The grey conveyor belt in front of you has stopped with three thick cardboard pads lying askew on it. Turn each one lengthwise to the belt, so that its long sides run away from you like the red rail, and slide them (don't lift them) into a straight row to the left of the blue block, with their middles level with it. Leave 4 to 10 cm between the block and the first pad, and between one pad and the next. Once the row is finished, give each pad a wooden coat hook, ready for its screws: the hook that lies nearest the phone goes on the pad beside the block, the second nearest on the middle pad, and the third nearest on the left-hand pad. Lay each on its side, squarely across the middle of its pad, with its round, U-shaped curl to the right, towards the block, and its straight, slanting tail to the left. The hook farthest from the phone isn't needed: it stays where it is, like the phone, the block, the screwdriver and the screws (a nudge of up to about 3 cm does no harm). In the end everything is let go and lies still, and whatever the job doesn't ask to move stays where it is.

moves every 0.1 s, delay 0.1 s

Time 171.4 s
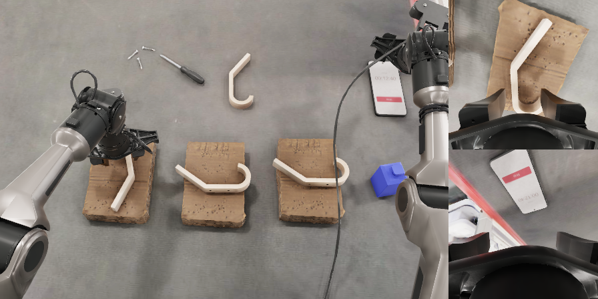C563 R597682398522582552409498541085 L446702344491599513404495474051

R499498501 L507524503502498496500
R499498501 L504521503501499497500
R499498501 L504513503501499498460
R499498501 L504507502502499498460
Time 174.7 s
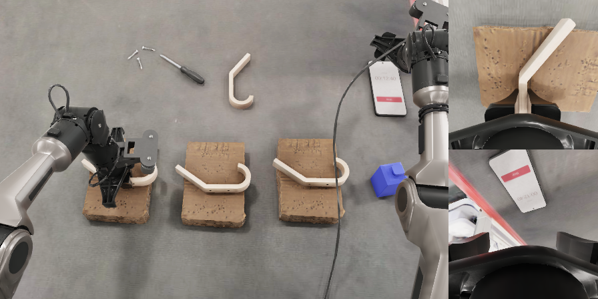C563 R596682398522582553409498541085 L449708334515599498499502600009

L505507499500500496530
L505504499500499496530
L505503499499498496522
L505503498499498496500
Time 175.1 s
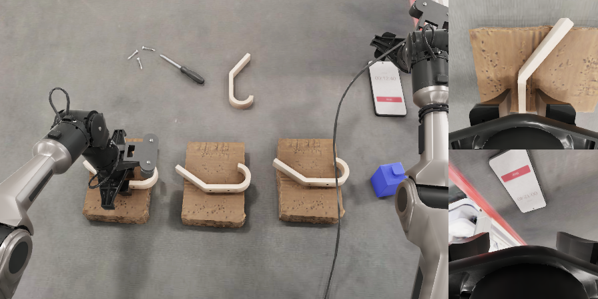C563 R596682398522582553409498541085 L449709334515599499501500600036

L505502498499498496500
L505502498498498497500
L505502498499498497500
L504490498500498496500
L503478500501498496500
L493466504503491492508
L483457508505483489508
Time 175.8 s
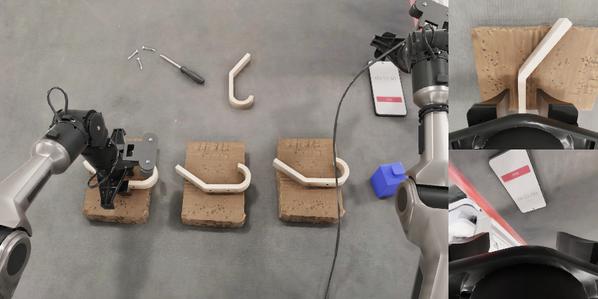C563 R596682398522582553409498541085 L449707335516599501501499600040

L472461513507474485515
L468467516508469482511
L465474518509467480516
L463478519509466480511
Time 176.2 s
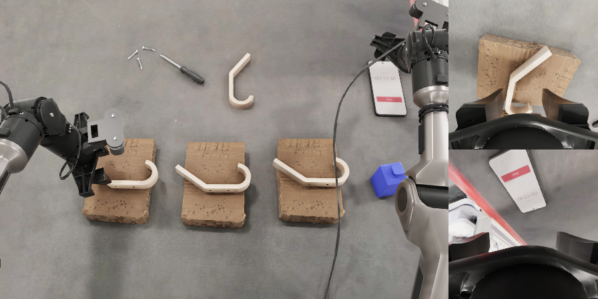C563 R596682398522582553409498541085 L438696338525596513475494597058

L461480522511466481517
L460480524512465481512
L458479525513465481515
L456479525513465482510
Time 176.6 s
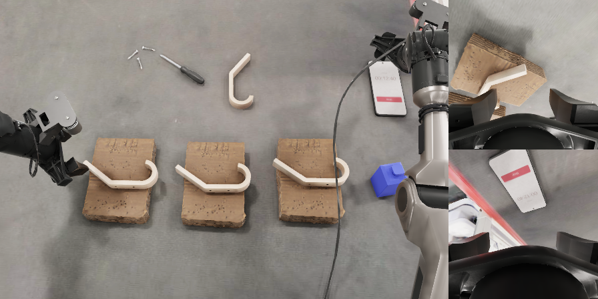C563 R596682398522582553409498541085 L423691344532589532442492581079

L453477526514464482505
L450476526515464482500
L450476525515466483500
L450476524515467485500
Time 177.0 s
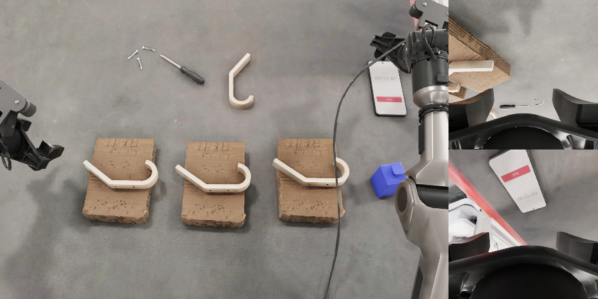C563 R596682398522582553409498541085 L408687350530580552416495555086

L457478522514472487500
L462480519512475488500
L477485514509483491500
L487490511506489493500
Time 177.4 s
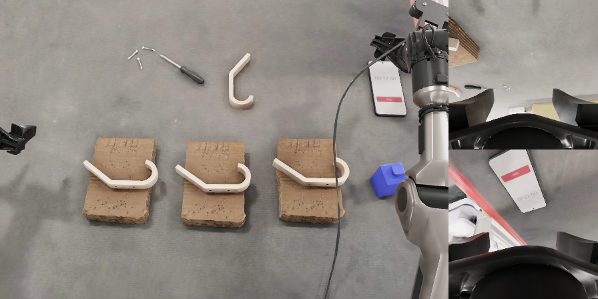C563 R596682398522582553409498541085 L394683355521571567405499531086

L494493509505494495500
L496494508504495495500
L496493508504495496500
L496493507504495496500
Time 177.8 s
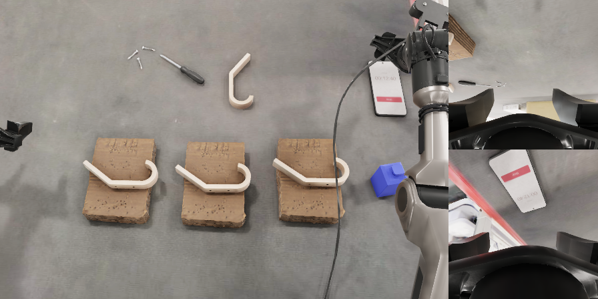C563 R596682398522582553409498541085 L393682355520570568404501527086

L496492507505495496500
L496492507505495496500
L496493507504496496500
L496493507504496496500
L497493507504496497500
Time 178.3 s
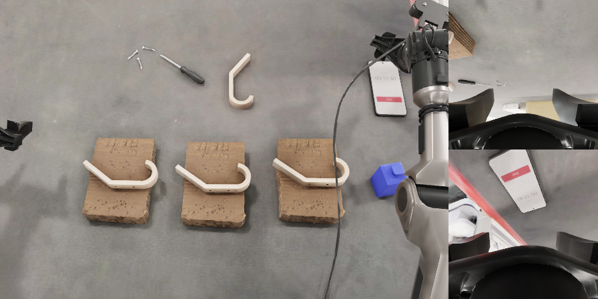C563 R596682398522582553409498541085 L393682355520570569404501527086

L497493507504496497500
L497493507504496497500
L496493507504496497500
L496493507504496497500
L496493507504496497500
L496493507504496497500
L496493507504496497500
L496494506504496497500
L497495505503497498500
L498497503
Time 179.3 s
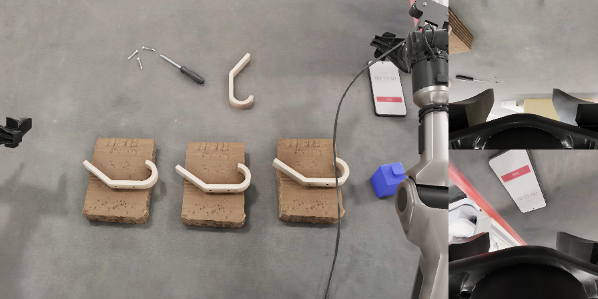C563 R596682398522582553409498541085 L393681357520568571403503524086

L499498501
L499498501
L500498501
L500498501
L499498501
L499498501
L499498501
L500498501
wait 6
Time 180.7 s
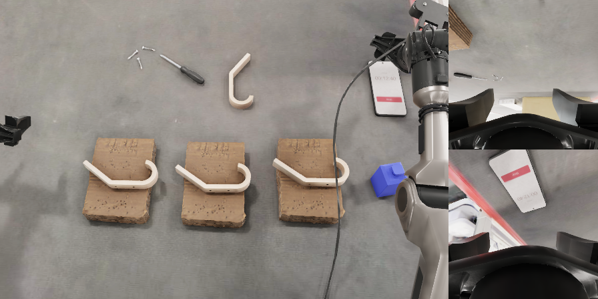C563 R596682398522582553409498541085 L393681357519567572403503523086

done
